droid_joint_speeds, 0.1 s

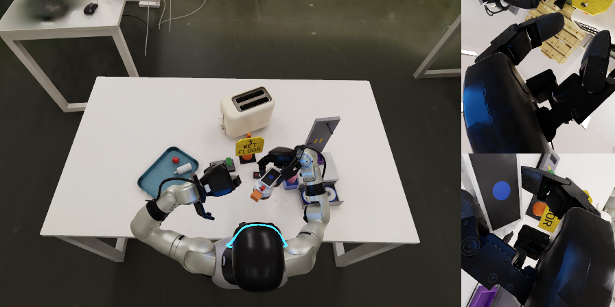R joints -46 -38 13 14 -2 -9 75, 285 -87 171, -48 23 -84, 46 89 -2, 46, tips 3 56 133, 1 112 129, -40 45 61. L joints -42 72 -5 -35 8 -25 -33, 234 76 264, 57 -6 -82, -8 99 -13, 35, tips -4 -64 131, -4 -106 134, -41 -42 56. Camera -120 48 1046, 50 1 -87, 1 -100 0

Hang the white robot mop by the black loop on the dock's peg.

[-0.03, 0.00, 0.03, 0.01, -0.01, -0.03, -0.01, 1.00, 0.000, 0.000, 0.000, 0.000, 0.000, 0.000, 0.000, 0.000, 0.000, -0.79, -0.49, -0.54, 0.28, -0.09, -0.31, -0.12, 0.65, 0.000, 0.000, 0.000, 0.000, 0.000, 0.000, 0.000, 0.000, 0.000]
